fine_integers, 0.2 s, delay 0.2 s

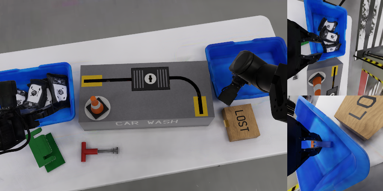R 580 -404 20, 30 -32 -90, 73 68 0, 24. L 527 354 132, 52 -22 -83, -11 -98 19, 45. Camera 139 71 1118, 36 -6 -93, -16 -99 0
58029,-40405,2046,10816,24829,-2524,2394,52683,35423,13219,28127,-748,8054,4530

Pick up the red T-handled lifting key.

58029,-40405,2047,10826,24823,-2509,0,48329,32017,13332,28197,2056,6493,4520
